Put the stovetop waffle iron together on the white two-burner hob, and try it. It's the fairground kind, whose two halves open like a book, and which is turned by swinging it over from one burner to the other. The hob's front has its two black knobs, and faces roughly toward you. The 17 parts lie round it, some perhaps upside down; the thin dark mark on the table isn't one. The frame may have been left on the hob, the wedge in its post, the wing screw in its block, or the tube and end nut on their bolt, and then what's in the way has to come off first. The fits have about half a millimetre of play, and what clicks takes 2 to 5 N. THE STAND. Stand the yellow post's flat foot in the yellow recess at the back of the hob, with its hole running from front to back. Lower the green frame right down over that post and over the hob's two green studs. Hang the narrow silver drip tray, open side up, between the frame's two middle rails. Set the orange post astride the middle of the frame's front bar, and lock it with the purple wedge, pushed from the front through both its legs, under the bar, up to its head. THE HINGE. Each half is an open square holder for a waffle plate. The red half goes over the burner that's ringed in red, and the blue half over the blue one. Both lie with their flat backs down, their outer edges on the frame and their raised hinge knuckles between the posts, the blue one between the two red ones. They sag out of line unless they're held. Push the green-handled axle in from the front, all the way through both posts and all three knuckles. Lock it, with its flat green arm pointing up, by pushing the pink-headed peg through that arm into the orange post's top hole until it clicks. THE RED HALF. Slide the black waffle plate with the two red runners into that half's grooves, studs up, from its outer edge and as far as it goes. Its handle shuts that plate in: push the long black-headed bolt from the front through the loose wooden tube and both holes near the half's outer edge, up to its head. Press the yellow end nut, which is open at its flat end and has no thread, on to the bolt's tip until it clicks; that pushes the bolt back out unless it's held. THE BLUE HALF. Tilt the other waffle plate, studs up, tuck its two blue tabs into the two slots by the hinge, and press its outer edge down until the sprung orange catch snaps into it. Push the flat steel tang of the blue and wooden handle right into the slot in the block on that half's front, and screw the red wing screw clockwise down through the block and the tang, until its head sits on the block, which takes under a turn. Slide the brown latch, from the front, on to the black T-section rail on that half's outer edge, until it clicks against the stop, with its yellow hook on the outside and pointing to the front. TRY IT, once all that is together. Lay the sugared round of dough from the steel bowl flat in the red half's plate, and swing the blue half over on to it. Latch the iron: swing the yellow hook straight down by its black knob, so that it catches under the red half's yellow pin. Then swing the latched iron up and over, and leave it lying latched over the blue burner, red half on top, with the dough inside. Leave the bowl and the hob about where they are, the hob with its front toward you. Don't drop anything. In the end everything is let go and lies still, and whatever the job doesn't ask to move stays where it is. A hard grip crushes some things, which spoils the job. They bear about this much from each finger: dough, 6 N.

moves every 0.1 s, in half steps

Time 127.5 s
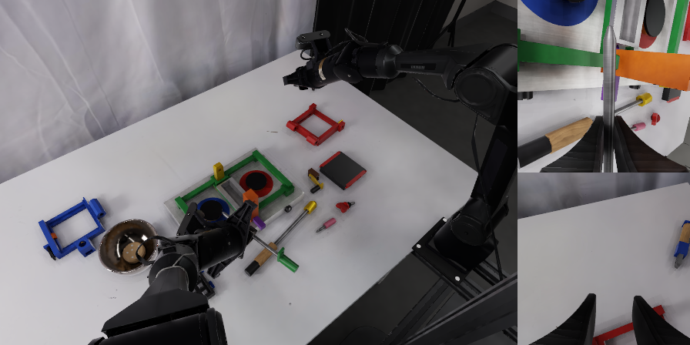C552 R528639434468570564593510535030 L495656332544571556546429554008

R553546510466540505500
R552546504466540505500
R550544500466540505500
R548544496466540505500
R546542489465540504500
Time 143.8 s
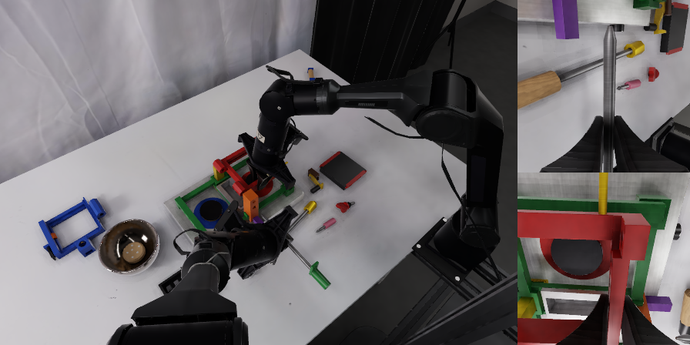C552 R499653360483598490563503422010 L514656327554571545555429544008

R511470496495500494491
R508474496
R506478499
R502480501
R502480501
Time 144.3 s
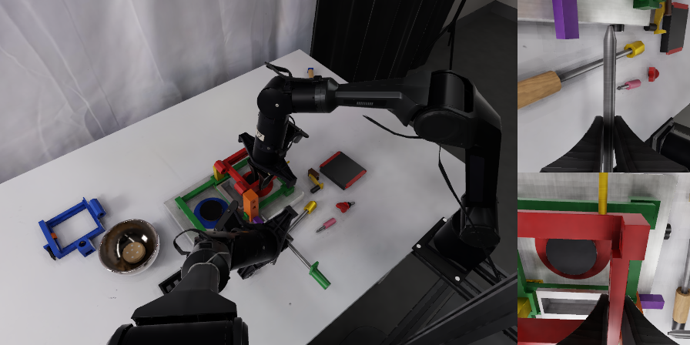C552 R500652359487598488563500423010 L514656327554571545555429544008

R502480501
R502480501
R500482503
R496484502
R496486502
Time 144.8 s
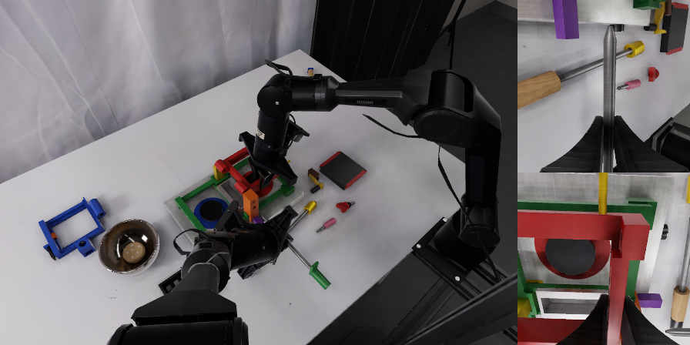C552 R500651359487598488563499422010 L514656327554571545555429544008

R497488500
R500490500
R500492500
R501496498
hold
